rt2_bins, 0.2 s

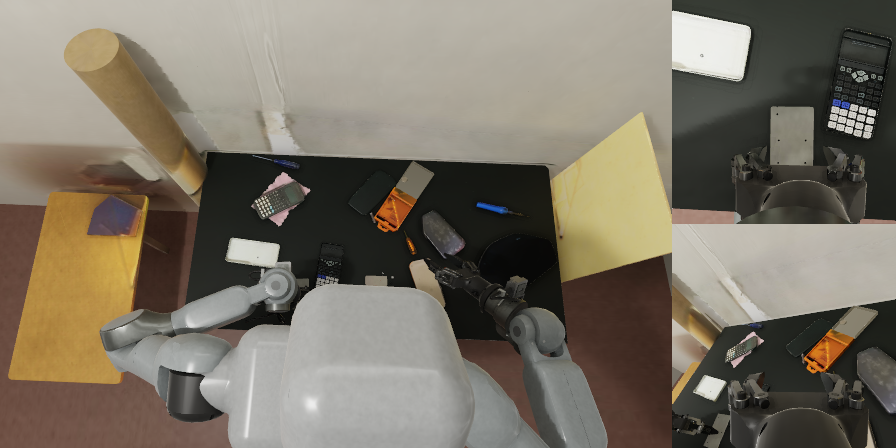R 297 -269 249, 61 55 -57, 31 -83 -46, 77. L 205 110 36, 8 -7 -99, 9 -99 7, 79. Camera 63 -2 1274, 29 0 -96, 4 -100 1

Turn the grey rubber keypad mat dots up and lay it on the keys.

0 128 128 128 128 128 128 36 127 128 125 136 131 127 29
